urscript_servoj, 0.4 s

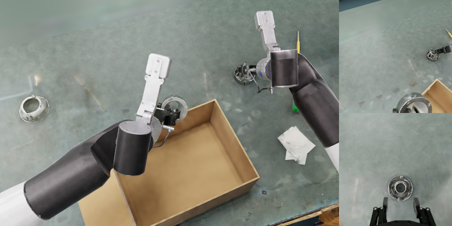R joints 66 37 -51 -69 107 57 -56, 647 -278 98, 56 -4 -83, -8 -100 0, 48. L joints -81 33 72 -106 -129 40 67, 506 10 207, 63 -31 -71, -43 -90 2, 13. Camera 123 60 967, 44 -8 -90, -17 -99 0
servoj([1.1469, 0.6406, -0.8871, -1.1997, 1.8651, 1.0011, -0.9830]) # right
rq_move(80) # right
servoj([-1.4192, 0.5718, 1.2497, -1.8573, -2.2481, 0.6992, 1.1656]) # left
rq_move(208) # left

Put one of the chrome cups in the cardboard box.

servoj([1.1949, 0.6689, -0.9844, -1.1987, 1.9124, 0.9551, -0.9571]) # right
rq_move(77) # right
servoj([-1.4163, 0.4283, 1.3806, -1.9036, -2.2139, 0.6556, 1.1365]) # left
rq_move(255) # left
